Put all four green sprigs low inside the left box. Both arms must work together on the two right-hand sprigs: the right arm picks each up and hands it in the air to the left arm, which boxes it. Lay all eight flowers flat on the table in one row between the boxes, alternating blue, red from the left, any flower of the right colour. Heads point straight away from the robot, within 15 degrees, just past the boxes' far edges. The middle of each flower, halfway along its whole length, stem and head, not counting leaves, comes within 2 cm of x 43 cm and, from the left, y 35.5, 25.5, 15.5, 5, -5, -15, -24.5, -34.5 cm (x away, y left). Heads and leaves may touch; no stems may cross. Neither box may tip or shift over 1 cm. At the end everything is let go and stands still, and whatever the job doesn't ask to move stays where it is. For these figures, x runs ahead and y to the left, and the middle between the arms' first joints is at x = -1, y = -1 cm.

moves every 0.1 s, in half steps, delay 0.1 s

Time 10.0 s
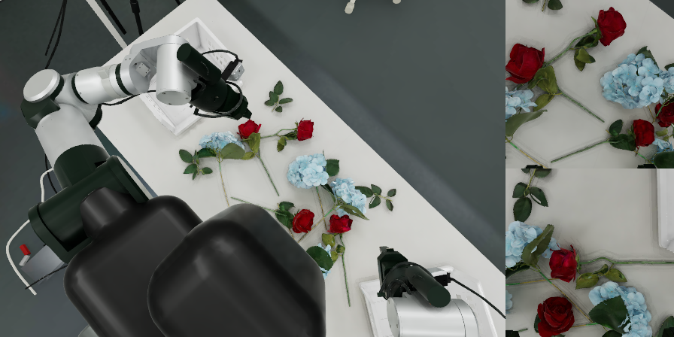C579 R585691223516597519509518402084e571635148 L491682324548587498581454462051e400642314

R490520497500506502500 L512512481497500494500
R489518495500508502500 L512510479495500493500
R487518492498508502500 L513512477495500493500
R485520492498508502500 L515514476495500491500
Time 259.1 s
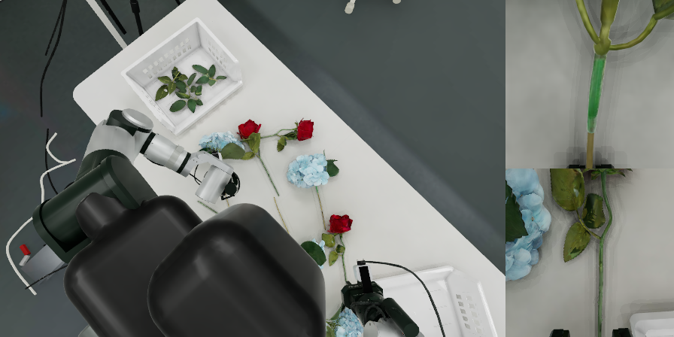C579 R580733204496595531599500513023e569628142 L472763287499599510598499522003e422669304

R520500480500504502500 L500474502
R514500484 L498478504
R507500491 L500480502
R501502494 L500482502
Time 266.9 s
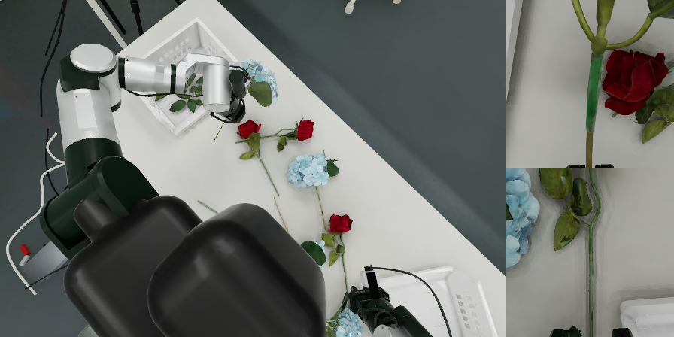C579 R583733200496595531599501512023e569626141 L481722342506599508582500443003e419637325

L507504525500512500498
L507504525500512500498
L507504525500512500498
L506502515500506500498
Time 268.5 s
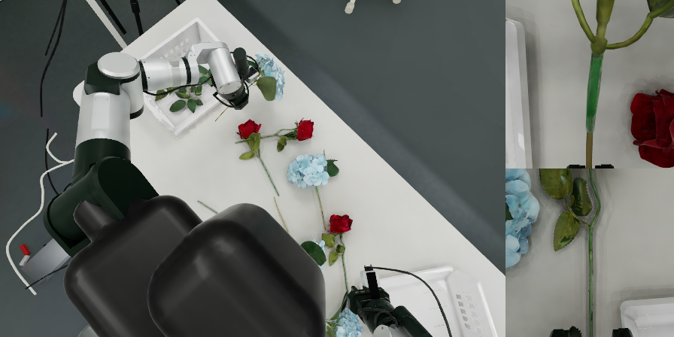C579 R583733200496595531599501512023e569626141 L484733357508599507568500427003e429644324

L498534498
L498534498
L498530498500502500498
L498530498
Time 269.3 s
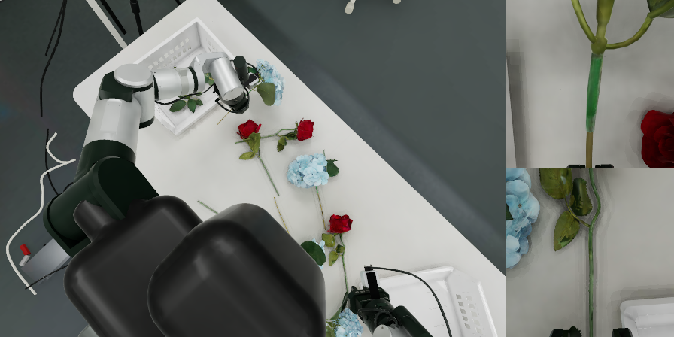C579 R583733200496595531599501512023e569626141 L484745358508599507568499427003e434651322

L498534496
L498522496e508520487
L500520496
L500524496
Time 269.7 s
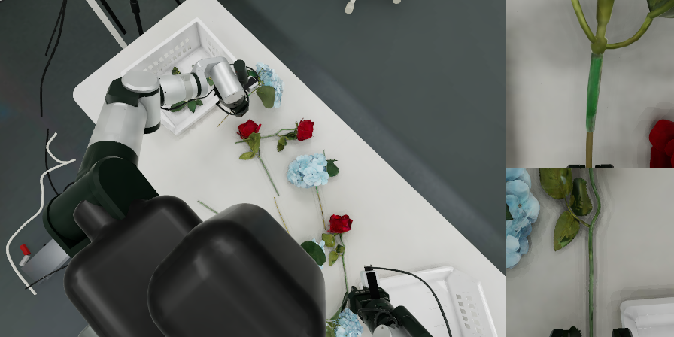C579 R583733200496595531599501512023e569626141 L484750358508599507568500426003e436654320

L498526496
L500522496
L502514496
L502514496
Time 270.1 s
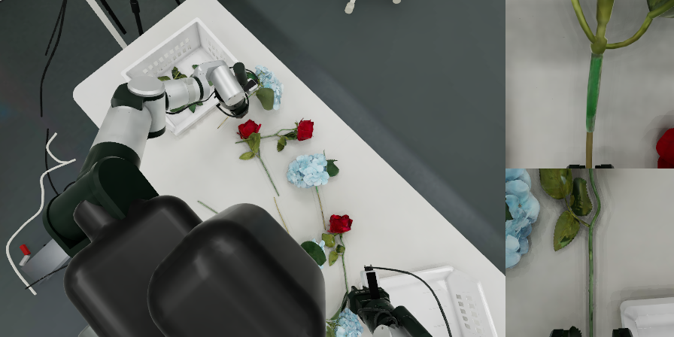C579 R583733200496595531599501512023e569626141 L484754357508599507568500427003e439657318

L502516498
L500518496
L500516496
L502514496
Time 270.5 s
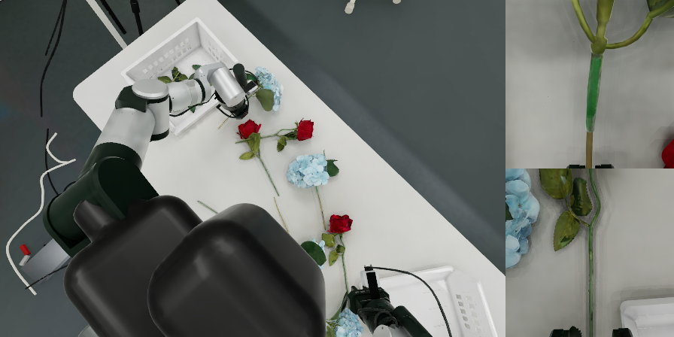C579 R583733200496595531599501512023e569626141 L484756357508599507568500427003e440658317

L502512496
L502512496
L502508496
L502508496
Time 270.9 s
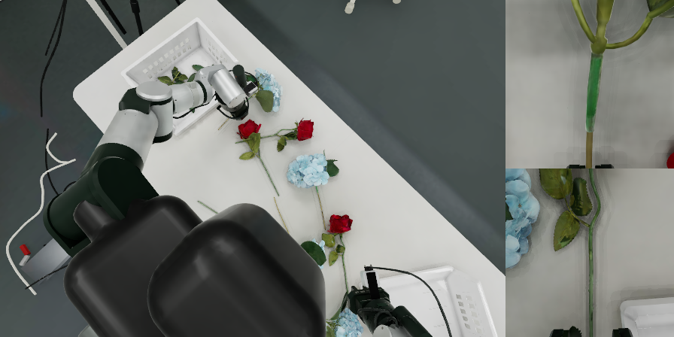C579 R583733200496595531599501512023e569626141 L484758357508599507568500427003e442659316

L502508496
L502510496
L502508496
L502508496
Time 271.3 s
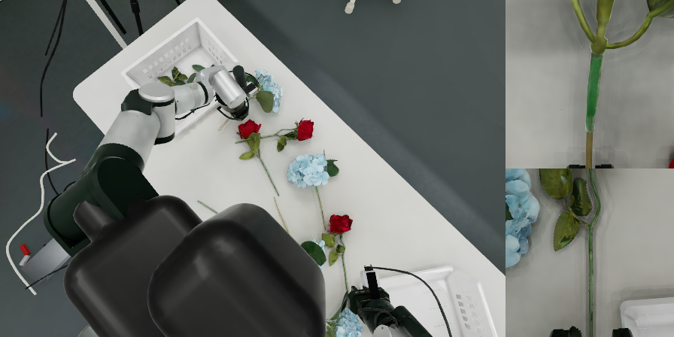C579 R583733200496595531599501512024e569626141 L484760357508599507568500427003e444660315

L502508498
L502508498
L502508496
L502508496
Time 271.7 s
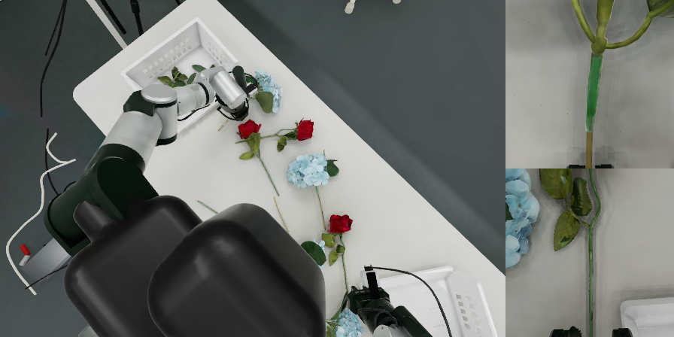C579 R583733200496595531599501512024e569626141 L483761357508599507568500427003e445660315

L502508496
L504508498
L504508498
L504506496
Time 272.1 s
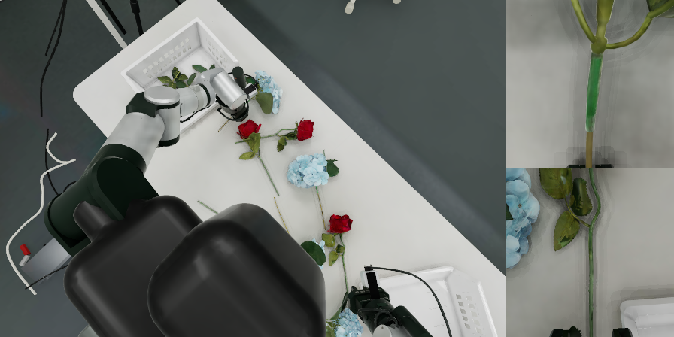C579 R583733200496595531599501512024e569626141 L483762357507599507568500427003e446661314

L502504496
L502502496
L502502498500502500522
L502502498500502500522
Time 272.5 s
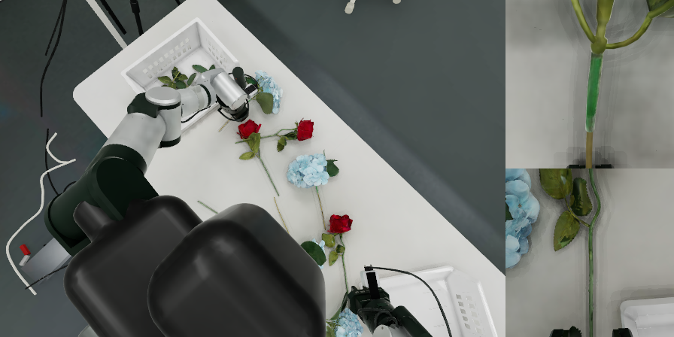C579 R583733200496595531599501512024e569626141 L484762357508599507568500426008e447661314

L502502496500500500516
hold
hold
hold
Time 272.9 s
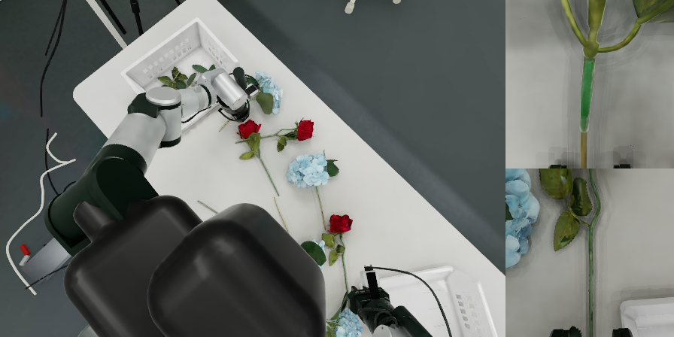C579 R583733200496595531599501512024e569626142 L484762357508599507568499426024e447661314

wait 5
R499510506 L498488500
R499520512 L496478498
R496526516 L492472501
R498526514500502500500 L492472501500502500500
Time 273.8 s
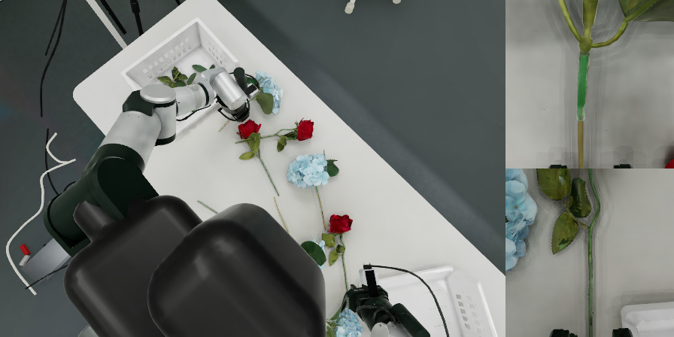C579 R583735201496595531599500511024e569629142 L484760356508599507568499426024e443660315

R499518510 L496480502
R497518510 L496480502500504500500
R499524512 L498476498500506500500
R496528514 L498472500500506500500
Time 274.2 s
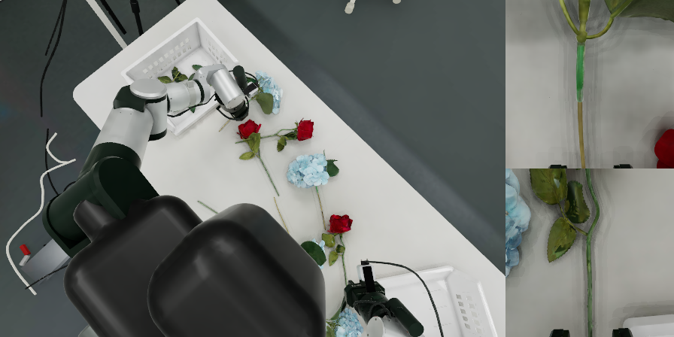C579 R583740204497595532599500510024e568634143 L484755356509599506566499424024e438658317

R498526514 L498472500500506500500
R496526514 L498472500500506500500
R496526514 L500472500500506500500
R496526516498502500500 L500472500500504500500
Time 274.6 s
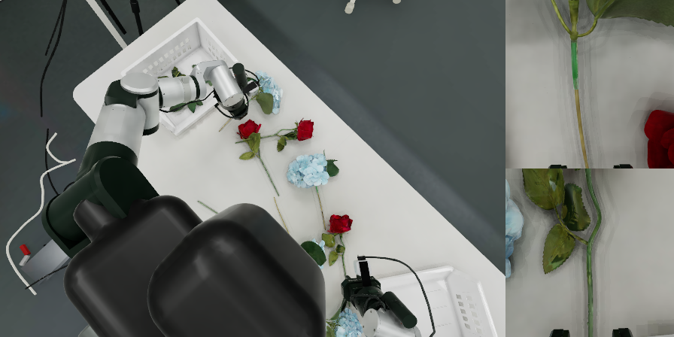C579 R583745206496595532599500510024e568640145 L484750355509599506561499421024e435655319

R498522514 L500476500500504500500
R499518512 L505480495500506500500
R499518508 L512480487500510500500
R499520510 L514480486500510500500
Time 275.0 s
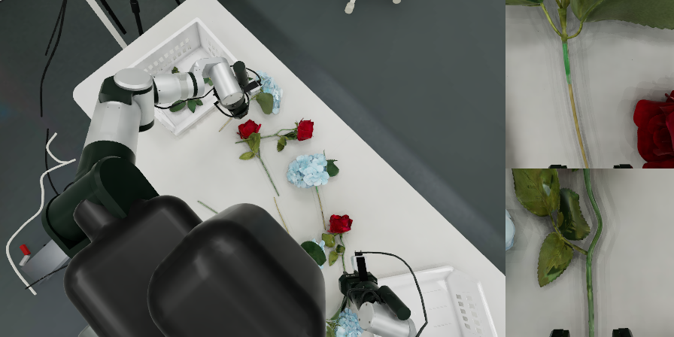C579 R583749208497595531600500509024e567645147 L485746354509599505558499418024e432652321

R497520510 L514480486500510502500
R497518510 L516480486500512500500
R499518510 L518478486500512500500
R499516510 L511482489502510500500
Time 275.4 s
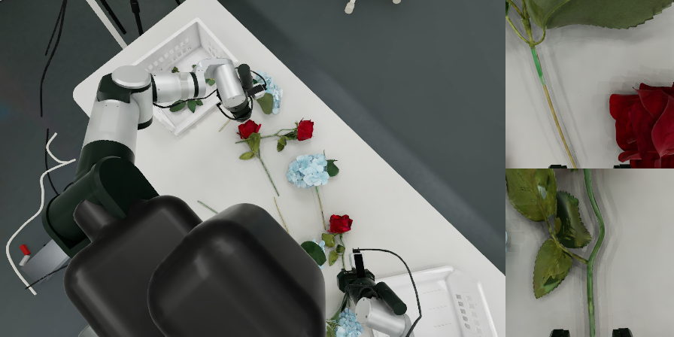C579 R582754210497595531600500509024e566649149 L488742349509600504550498414024e432651322

R497514508 L515482490502510500500
R497512506 L516484486500510500500
R500512504 L518482484500510500500
R499512506 L516482484502510500500
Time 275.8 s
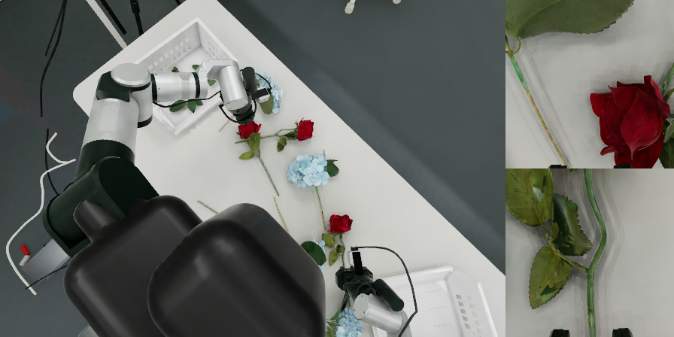C579 R582756211497595531600500509024e565651151 L492739346510599503544498410024e432650322

R499512506 L518482486502510500500
R499510508 L518484486500510500500
R499510508 L518484484500510500500e504504498
R499508508 L512488487500508500500e500506496
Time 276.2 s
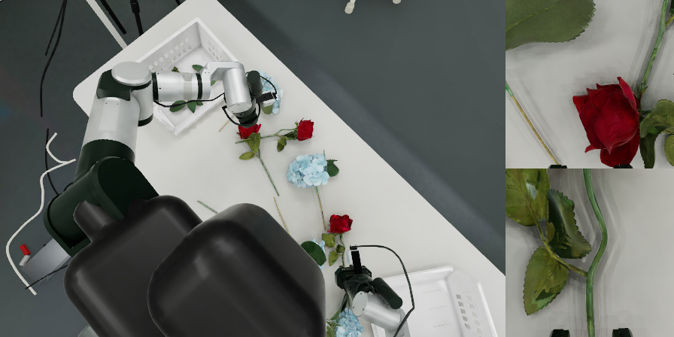C579 R582759212497595530600500509024e565653152 L495736343509600503537499407024e433649322

R499508506 L514488486500508498500
R499508508 L514488484500510500500
R499510508 L518484482500510500500
R499510508 L520484482500510500500
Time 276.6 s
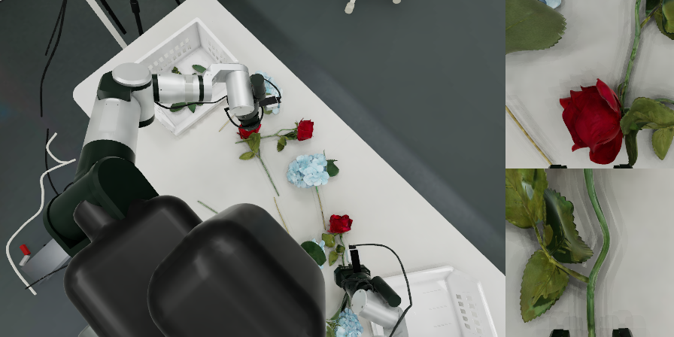C579 R582761212497595530600500509024e564655154 L497734339510599502532499405024e434650322

R499510508 L520484480500510500500
R499510510 L520484480500512500500
R499510510 L520486484500510500500
R499506508 L518486484500510500500
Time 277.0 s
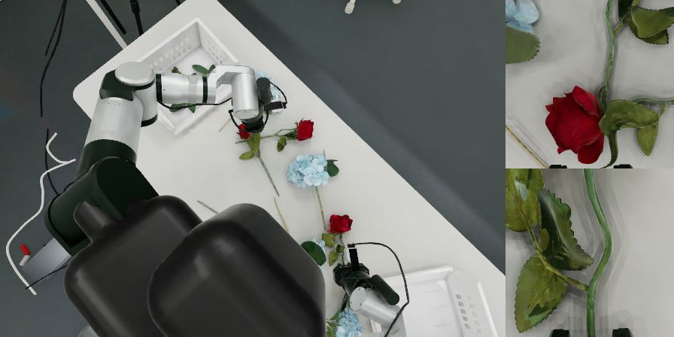C579 R582763213497595530600500509024e564656155 L501732336510599501526499403024e435649323

R499500506 L518484480500510500500
R500498504 L520484480500512500500
R500498504 L516488488500508498500
R500500504502500500476 L507494495
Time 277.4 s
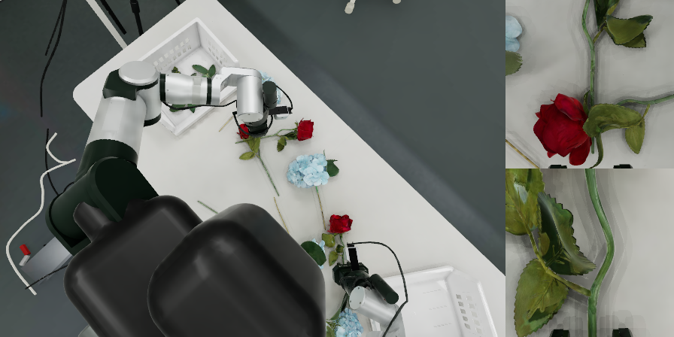C579 R582763213497595530600500509024e564657155 L504729332510599501519499402024e437649323

R502500504502500500476
R502500502500502500489
hold
hold
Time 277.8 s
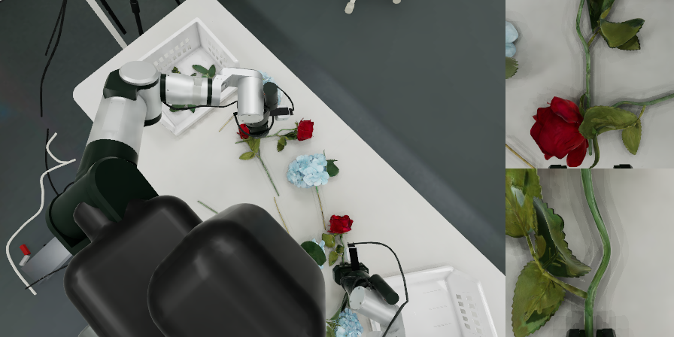C579 R582763213497595531600500508004e564657155 L505729332511599500518499402024e437649323

hold
R500488500
R500476500
R502474496
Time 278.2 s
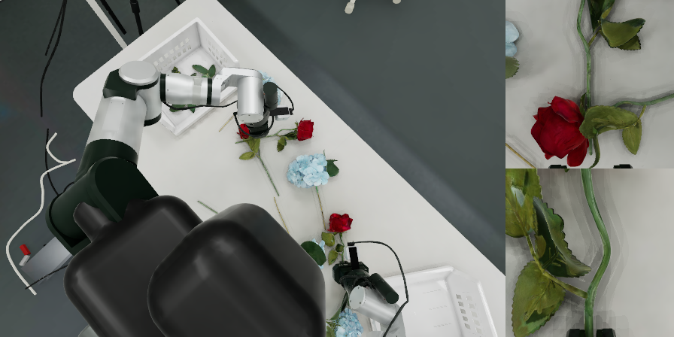C579 R582760215497595532600500509004e564656155 L504729332511599501518499402024e437649323

R499482494
R499484494
R501482494
R503482494
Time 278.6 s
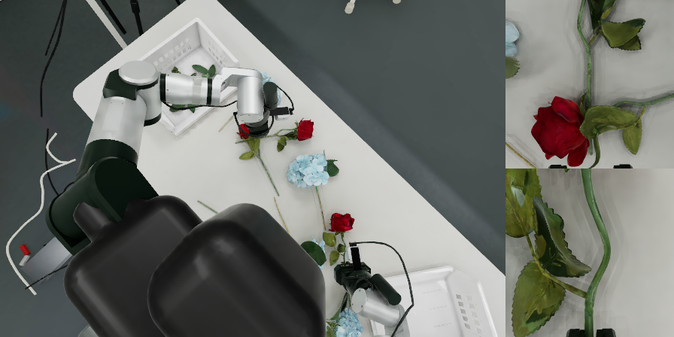C579 R582757215497595532600500509004e565653153 L505729332511599501518499402024e437649323

R501486494
R501488494
R501488494
R500488496
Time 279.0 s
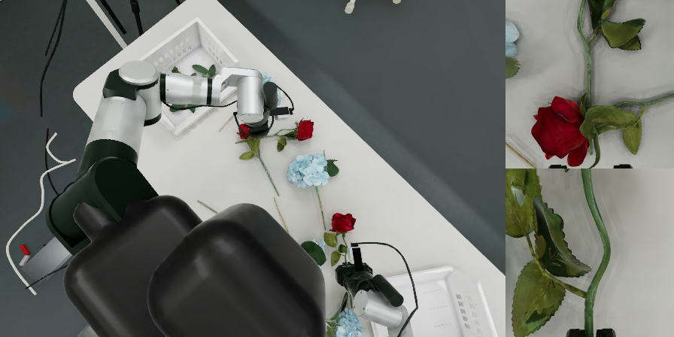C579 R582754215497595532600500509004e566651151 L505729332511599501518499402024e437649323

R500490496e495498491
R501492494e495500491
R500496496
R498496496
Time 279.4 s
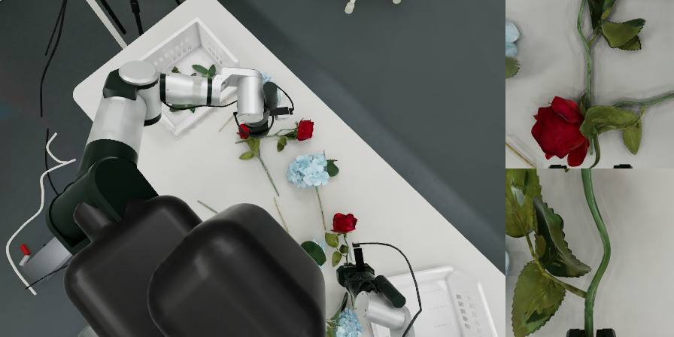C579 R582752214497595532600500509004e566650150 L505729332511599501518499402024e437649323

R500494496
R501494494
R501494494
R501494494
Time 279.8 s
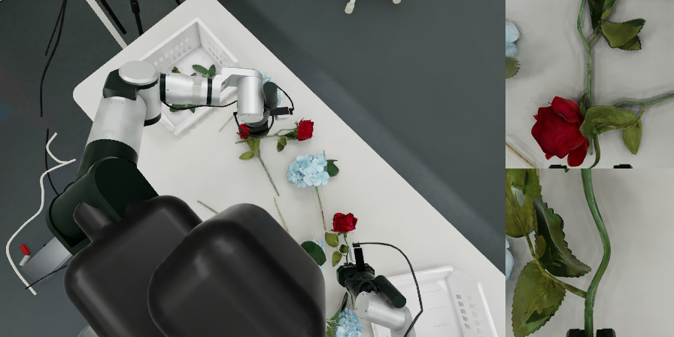C579 R582751215497595532600500509004e566649150 L505729332511599501518499402024e437649323

R501494494
R501496494
R501496494
R501494494
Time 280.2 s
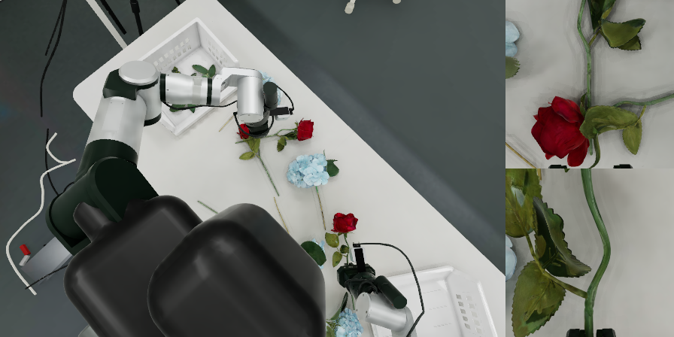C579 R582750215497595532600500509004e566648150 L505729332511599501518499402024e437649323

R501494494
R500496496
R500496496
R503496494
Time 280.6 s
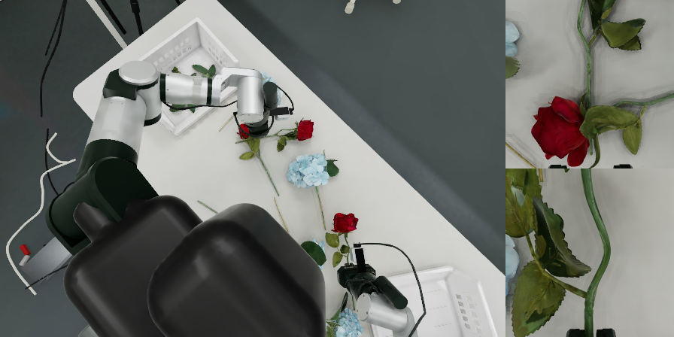C579 R582748215497595532600500509004e566648149 L505729332511599501518499402024e437649323

R503498494
R501500494
R498500496
R498500496
R501500494
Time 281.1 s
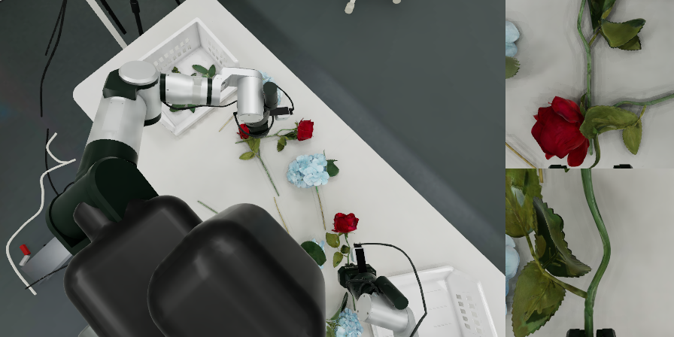C579 R582748214497595532600500509004e567647149 L505729332511599501518499402024e437649323

R500500496
hold
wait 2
R507478505500508500497
R517456510500516500497
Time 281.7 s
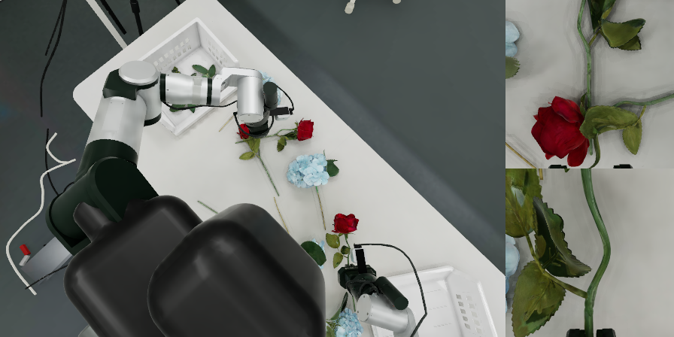C579 R582746214497595531600501506004e567645148 L505729332511599501518499402024e437649323

R528426517500524498497
R532410520500532500497
R541408529502534498497
R547416532502536498497
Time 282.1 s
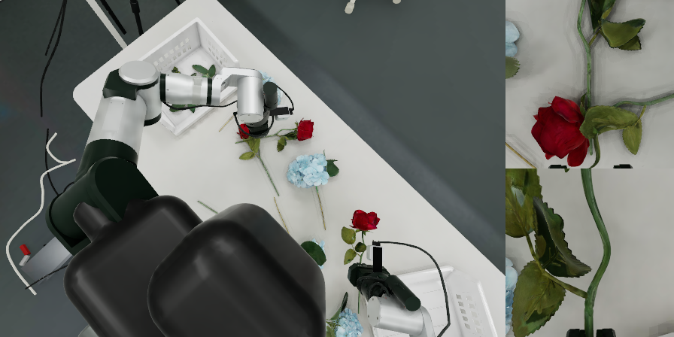C579 R587732217503595530599501486004e569639147 L505729332511599501518499402024e437649323

R539450529500524498497
R531480524500514498497
R524496519502512500497
R524496519502512500497
